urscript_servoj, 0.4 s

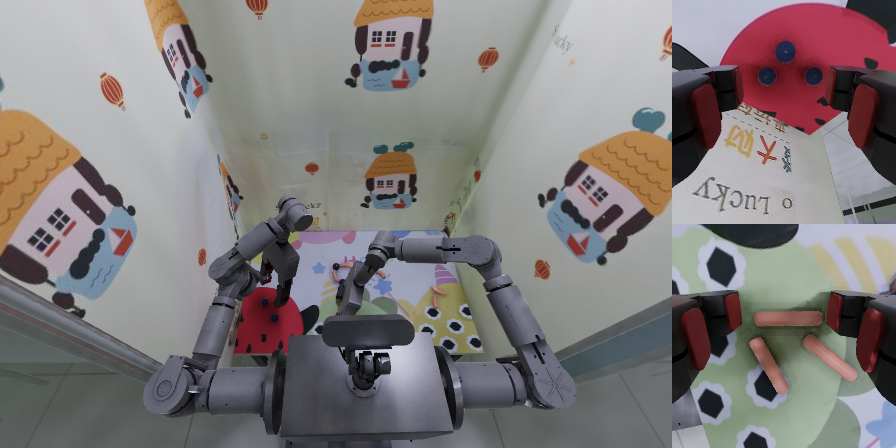R joints 12 103 141 65 -54 45 -15, 356 41 31, 6 25 -97, 97 -24 0, 95. L joints -5 97 -20 -49 -82 126 -2, 403 306 119, -18 24 -95, -83 -55 2, 106. Camera -124 56 1162, 65 -1 -76, -2 -100 0
servoj([0.2094, 1.7957, 2.4590, 1.1389, -0.9358, 0.7805, -0.2543]) # right
rq_move(28) # right
servoj([-0.0944, 1.6943, -0.3460, -0.8506, -1.4264, 2.1967, -0.0301]) # left
rq_move(0) # left

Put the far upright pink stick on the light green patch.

servoj([0.2192, 1.7847, 2.4870, 1.1471, -0.9545, 0.7991, -0.2477]) # right
rq_move(0) # right
